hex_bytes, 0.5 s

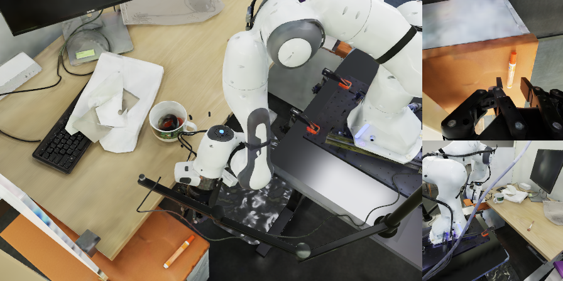R -69 1237 443, -28 88 -38, 72 -7 -69, 36. Camera 1183, 0 86 51, 100 0 0

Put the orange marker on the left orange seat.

7F87F880480080080098A
